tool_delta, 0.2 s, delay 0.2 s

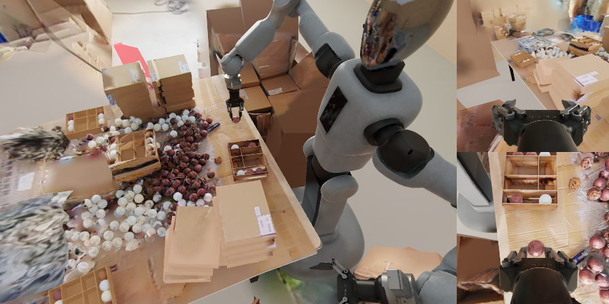R 33 1061 1021, 6 96 -28, -99 2 -16, 36. L 206 805 160, -79 59 16, 21 2 98, 102. Camera 1138, -1 80 61, 100 1 0

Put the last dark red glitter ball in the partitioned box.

R599489509497491501493
